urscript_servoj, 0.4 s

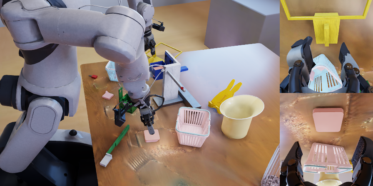R joints 18 -61 -56 -111 -115 -40 9, 354 -168 69, 26 2 -96, -8 100 0, 94. L joints 142 72 -88 -105 -112 9 4, 382 363 122, 18 15 -97, 66 -76 1, 45. Camera 282 -989 822, 3 81 -59, 100 -3 0
servoj([0.3127, -1.0700, -0.9832, -1.9380, -2.0050, -0.7012, 0.1614]) # right
rq_move(57) # right
servoj([2.4809, 1.2529, -1.5354, -1.8400, -1.9533, 0.1569, 0.0704]) # left
rq_move(160) # left

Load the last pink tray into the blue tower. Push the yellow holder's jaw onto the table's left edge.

servoj([0.2364, -1.1049, -0.9866, -1.8589, -2.0161, -0.6725, 0.1805]) # right
rq_move(55) # right
servoj([2.5684, 1.2534, -1.5478, -1.7675, -1.9510, 0.1428, 0.0694]) # left
rq_move(163) # left
